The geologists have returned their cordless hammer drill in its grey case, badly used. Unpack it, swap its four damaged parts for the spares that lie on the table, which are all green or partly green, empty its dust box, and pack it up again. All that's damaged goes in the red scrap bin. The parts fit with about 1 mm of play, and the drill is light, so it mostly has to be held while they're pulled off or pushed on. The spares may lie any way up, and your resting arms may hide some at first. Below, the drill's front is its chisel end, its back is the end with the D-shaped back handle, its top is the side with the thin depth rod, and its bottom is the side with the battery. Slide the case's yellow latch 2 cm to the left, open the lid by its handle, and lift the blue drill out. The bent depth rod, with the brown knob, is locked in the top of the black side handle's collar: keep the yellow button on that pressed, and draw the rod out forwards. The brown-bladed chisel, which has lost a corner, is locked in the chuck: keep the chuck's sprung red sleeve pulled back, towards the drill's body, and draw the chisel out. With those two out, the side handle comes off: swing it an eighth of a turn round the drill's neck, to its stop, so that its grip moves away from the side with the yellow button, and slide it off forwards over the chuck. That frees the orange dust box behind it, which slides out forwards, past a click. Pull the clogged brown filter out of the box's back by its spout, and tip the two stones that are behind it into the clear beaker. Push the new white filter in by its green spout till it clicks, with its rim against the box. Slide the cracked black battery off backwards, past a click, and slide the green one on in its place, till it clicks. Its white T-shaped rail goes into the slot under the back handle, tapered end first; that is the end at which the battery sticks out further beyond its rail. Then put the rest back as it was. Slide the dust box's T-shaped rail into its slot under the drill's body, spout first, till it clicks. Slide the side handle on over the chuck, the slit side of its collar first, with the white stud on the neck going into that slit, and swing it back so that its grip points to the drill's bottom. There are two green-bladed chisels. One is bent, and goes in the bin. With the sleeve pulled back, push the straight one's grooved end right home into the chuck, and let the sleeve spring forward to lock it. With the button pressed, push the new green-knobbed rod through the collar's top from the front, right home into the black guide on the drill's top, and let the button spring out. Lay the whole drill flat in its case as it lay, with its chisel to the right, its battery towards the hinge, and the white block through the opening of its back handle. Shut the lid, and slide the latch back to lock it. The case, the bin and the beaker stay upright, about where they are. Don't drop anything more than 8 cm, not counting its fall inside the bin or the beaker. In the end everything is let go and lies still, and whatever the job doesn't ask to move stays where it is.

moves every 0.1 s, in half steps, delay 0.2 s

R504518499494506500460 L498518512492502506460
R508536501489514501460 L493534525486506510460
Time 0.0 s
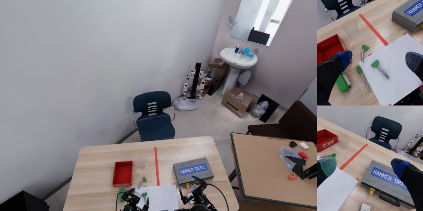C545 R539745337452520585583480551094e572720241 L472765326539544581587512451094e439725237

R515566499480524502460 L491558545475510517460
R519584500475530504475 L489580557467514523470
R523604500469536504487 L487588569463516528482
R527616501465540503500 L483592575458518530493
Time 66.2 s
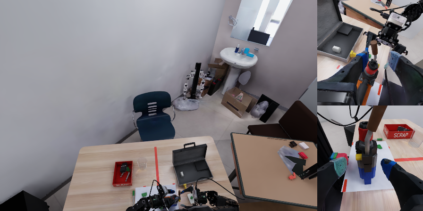C545 R531777321401516501501500600059e587724293 L525759321592524531537478409035e433740276

R497500501500496500483
R493500502500492500483
R492498504502492501489
R494500504502492501500
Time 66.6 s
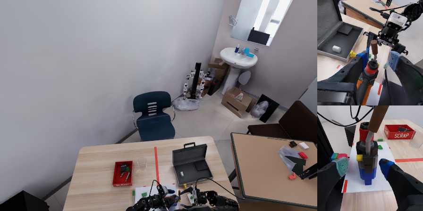C545 R529777321401515498498500600044e587725293 L525759321592524531537478409035e433740276

R499502504500494500469
R501502504500498500470
R503502503499500497482
R502502501499500497489
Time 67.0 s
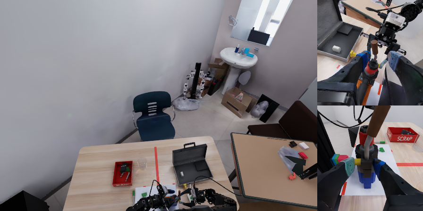C545 R528777321401513495495499600025e586725295 L525759321592524531537478409035e433740276

R504502501499500497489
R504504501501500498489
hold
hold
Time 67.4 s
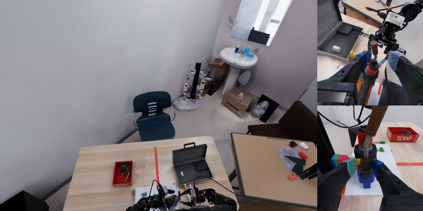C545 R529777321401513495495499600024e586725295 L525759321592524531537478409035e433740275

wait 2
L505504504495490496500
L508506507491478495500
L520508511492476493500
L530506512494480492500
L533506515496490494500
L532508513
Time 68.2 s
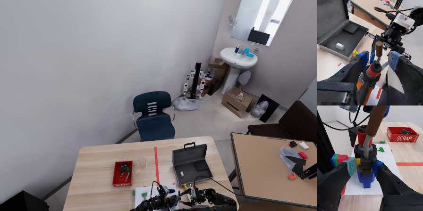C545 R529777322401513495495499600024e586725295 L528761324587524544549474417035e437743274

L518506508500500500471
L507500504500500500471
L502500501500500500483
L501500503500498500493
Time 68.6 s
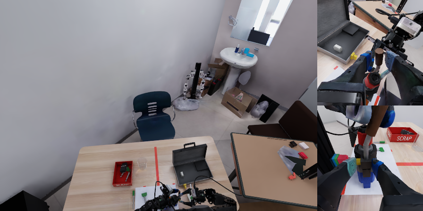C545 R529777322401513495495499600024e586725295 L532762325587523544549471418013e441745274

L501500503500498500494
L499500504502498501494
L499490502
L499480502
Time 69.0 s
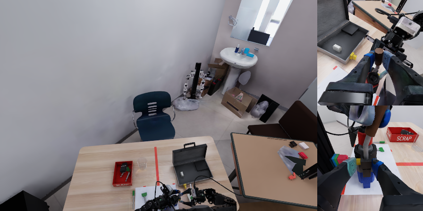C545 R529777322401513495495499600024e586725295 L532762325587524544549471418013e442745274

L500474500
L501464498
L500454500
L500446500
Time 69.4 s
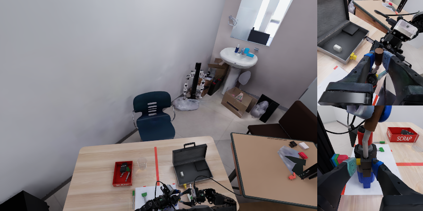C545 R529777322401513495495499600024e585726295 L532759325586525544550472418013e442745274

L500448500
L500452500
L500470500
L501484498
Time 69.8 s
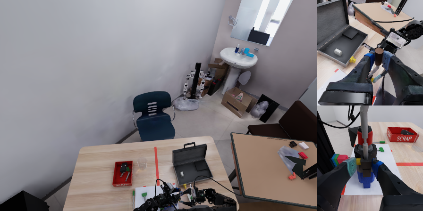C545 R529777322401513495495499600024e585726295 L532751325586525544550472418013e441745275

L501494498
L501494498
L501494498
L501494498
hold
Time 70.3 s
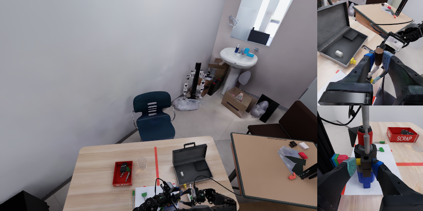C545 R529777322401513495495499600024e585726295 L532749325586524544550472418013e441745276

hold
hold
hold
R500498500500500500539 L500478500
R500500500500500500539 L500458500
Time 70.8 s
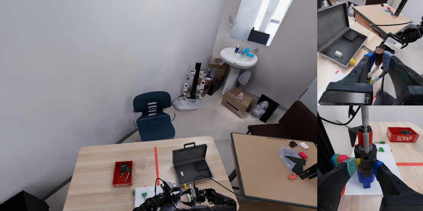C545 R529777322401513495495499600024e585726295 L532749325586524544550472418013e441745276

R500492500499500504528 L489446509500500500490
R500492500499500504508 L478450514499500504490
R500494500 L450484534500500513490
R500496500 L428516543499500521490
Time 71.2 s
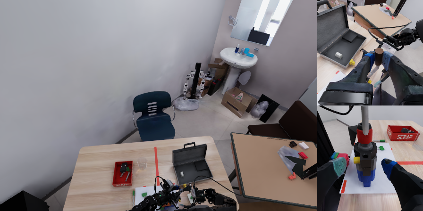C545 R529778322401515495494499600061e585726295 L530741326586527543550471418013e440744279

L403544560499500529490
L393550565495500532490
L382554574495496534490
L382552572495496534490
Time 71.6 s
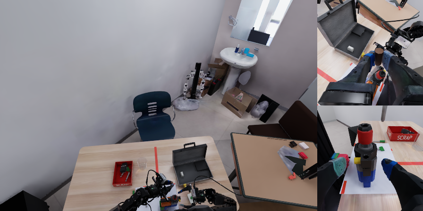C545 R529777322401514495494499600061e586726295 L514746335582541540552477418013e431738282

Re499506491 L382556572497488535490e475472504
Re499506491 L382554572497482535490e486482504
L384554568495480532490
L381552569497480533490
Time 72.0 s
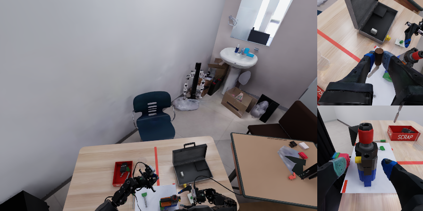C545 R529777322401515495494499600061e586726294 L492756348568559543561487421013e425731284

L379552569497476533490
L380552567497474533490
L382554566499470529490
L385554564501468528490
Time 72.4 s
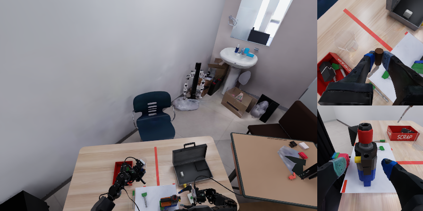C545 R529777322401515495495499600061e586726294 L472764361549571550572500430013e424729286

R500496500500500487500 L390556562502464524490
R497490501501500477500 L389552564504462525490
R499480504503502467500 L400552557503466522490
R495478502503500461500 L412550548504470518490
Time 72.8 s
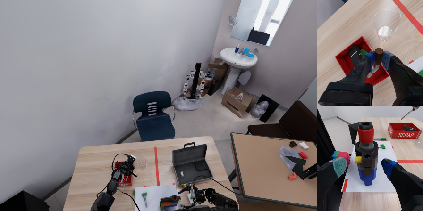C545 R529778321402521494494500600061e587724293 L449774374521577560584517448013e426729291

R495478496503498467500 L443560529502480511490
R493480496501498477500 L471572511500490506490
R495490496500500487500 L492568499
R498494499 L495554496
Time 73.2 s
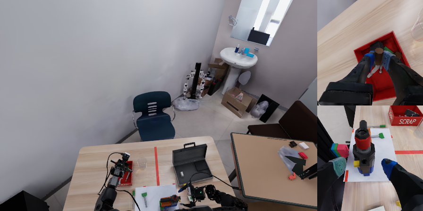C545 R528774322411545496495500600061e593715290 L435786383502576565589529464013e431732297

L496528499
Re501492509 L500512500
Re501492509
hold
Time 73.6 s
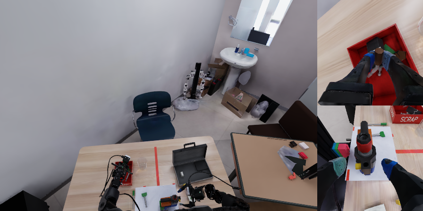C545 R528774322412547496495500600061e594713290 L434792382500577564589528465013e434733299

L503504499
hold
hold
hold
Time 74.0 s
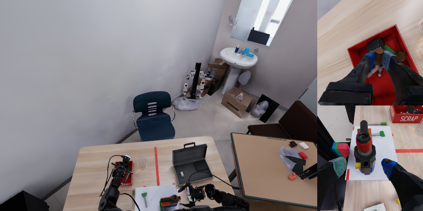C545 R528773322412547496495500600061e594712291 L434792382501577564589529465013e434733299

hold
hold
L501504484
L502510465
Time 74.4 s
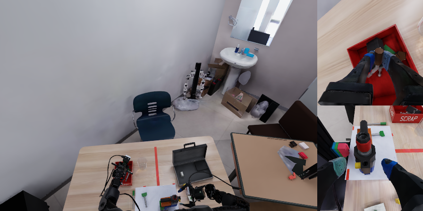C545 R528774322412547496495500600061e594712291 L434792382501577564589529465013e434734298

L500512458
L497510461
L498500480501498498519
L498496493500498500519
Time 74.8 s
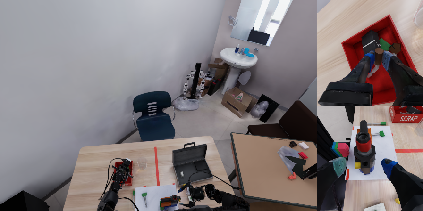C545 R528774322412547496495500600061e594712291 L435795377501577564588529463013e432734294

L496494501500498500515
L494494498
L492494497
L492494497
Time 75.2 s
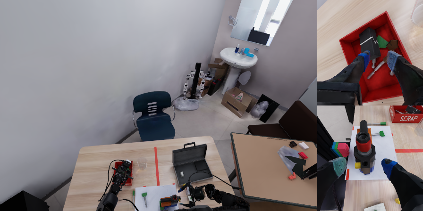C545 R528774322412547496495500600061e594712291 L436795375502577564589528463030e431734292

L494478492
L494458485
L513454473502510494500
L536462457504520489500
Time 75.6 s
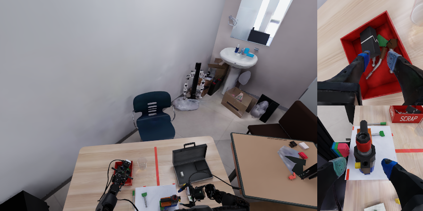C545 R528774322412547496495500600061e594712291 L435791373501577563589528464030e429733289

L566482430502536482529
L590488415504548476529
L601494403505554472518
L602494400503556472500
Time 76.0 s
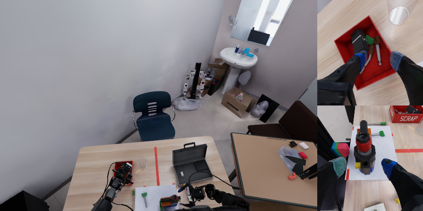C545 R528774322412547496495500600061e594712291 L444786364520575563584521449049e423729282

L601494397503556472500
L601494395503556472500
L602496393501556471500
L601496395501554471500
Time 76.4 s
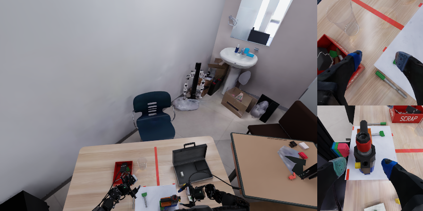C545 R528774322412547496495500600061e594712291 L467784343561562549558507419059e420725274

L598494400501552471500
L599492403501552471500
L585500430501538479500
L573508453501526485500
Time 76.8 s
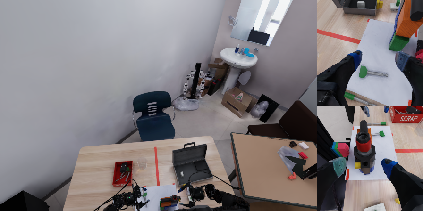C545 R528774322412547496495500600061e594712291 L487783322586546522524502403059e421727273

L556512485501512492500
L542514500e516516529
L521510507e505504523
L503506503
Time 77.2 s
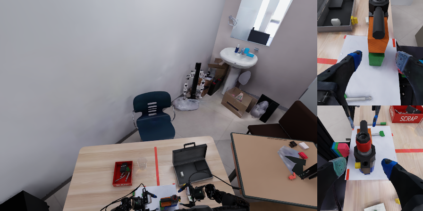C545 R528774322412547496495500600061e594712291 L499785316591539511512499401059e425732275

L497504503
L497502503
L499502504
L499500504
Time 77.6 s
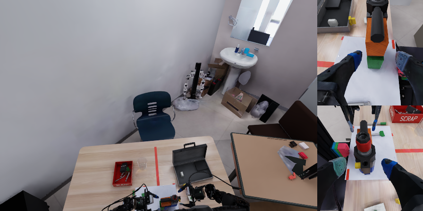C545 R528774322412547496495500600061e594712291 L500786316591540510511499401059e425733277

hold
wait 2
L511504506
L522506510502502501500
R485508499501492503500 L537512510
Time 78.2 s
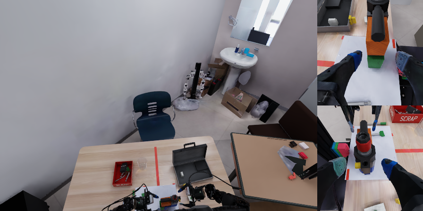C545 R528774322412547496495500600061e594712291 L500786317591541510512500401059e426733277

R472514501502486505500 L542518508
R466518501501490504500 L535518503e517512525
R469518498 L525514502e509504524
R484514497499500497468 L508510501499502502464
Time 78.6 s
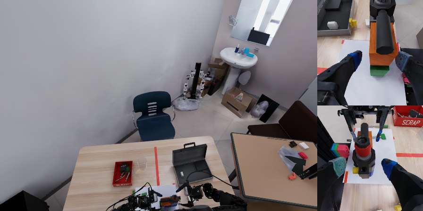C545 R524775322411544492490498599061e592715292 L508788319591540511512501401059e430737280

R492506497500500500468 L503504497499500502464
R500504500500500500480 L501502498499500502477
R501504498500500500488 L500502500499500502486
R499504497498500499488 L498502499500500500486
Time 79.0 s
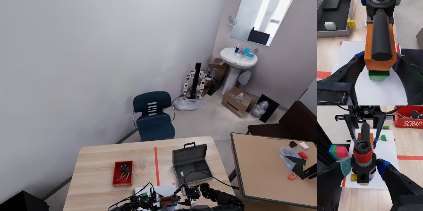C545 R522776322411545492490498599042e591717293 L509789319591540510511500401038e431737282

R499504497498500499488 L498504499500500500486
R499502497500512500490
R499502497500524500490
R503506499501534498490
R501506498499540497490
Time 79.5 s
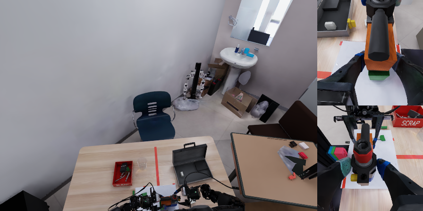C545 R522776322410544499499499600042e592716291 L509789319591540510511500401038e431737282

R501506498499542496490
R501506496499542496490
R501506496499544497490
R501506496497544497490 Le495494509
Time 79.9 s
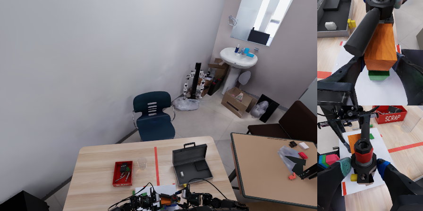C545 R522776323413543522524498597042e594714287 L509789319591540511511500401038e430737282

R501506496495542496490 Le495494509
R502506494494542498490
R498504493496534499490
R498504495496524501490
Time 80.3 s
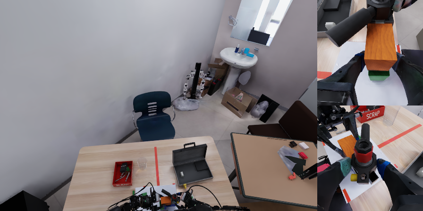C545 R523776323424543548552497585042e594713284 L509789319591540511511500401038e430737283

R499506496496512501490
R498506495e498506487
R498504495e499504489
R498506493
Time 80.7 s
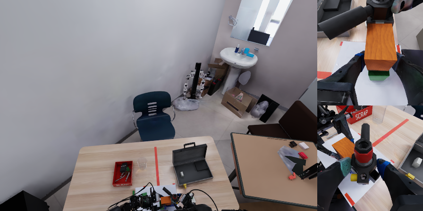C545 R523776323432543559565498576042e594715282 L509789319591540511511500401038e430737283

R499504496
R499504496
R499504496
R499504496
R499496496
R499486496
R499478496
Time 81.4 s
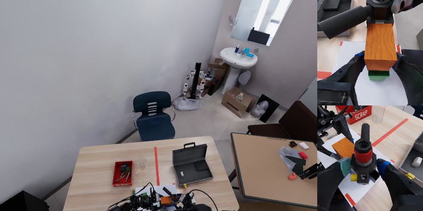C545 R523776323432544559565498576042e594715281 L509789319591540511511500401038e430737283

R499470497
R498464499
R498458499
R498450499
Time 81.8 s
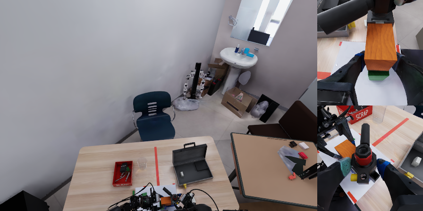C545 R523772322432545558565499576042e595711282 L509789319591540510511500401038e430737283

R497444501
R497448501
R497454501
R497472501
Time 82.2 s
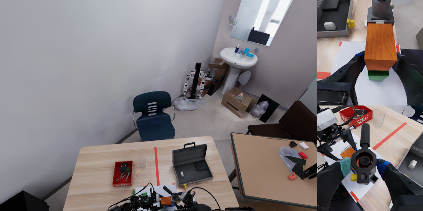C545 R523763322432545557564499577042e597705283 L509789319591540510511500401038e430737283

R499486504
R499496502
R501496503
R499496502
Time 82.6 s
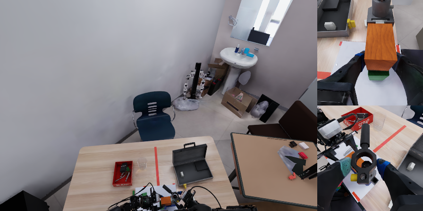C545 R523760322432545557564500577042e597701284 L509789319591540510511500401038e430737283

R501496503
R499496502
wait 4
R512498521502504501490 L500498500500500500522
R524498540502506501490 L498498499500500500522
